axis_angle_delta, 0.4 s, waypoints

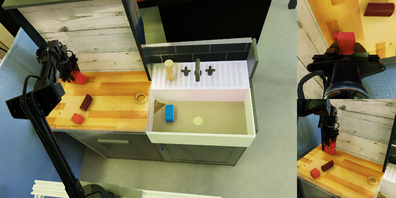R 411 216 84, 3 15 -99, -98 21 0, 29. Camera 11 -251 700, 44 24 -87, 15 -97 -19

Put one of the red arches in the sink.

position: -4.6 -14.8 -0.3; rotation: -0.04 0.01 -1.00 25.7; gripper: 0.0
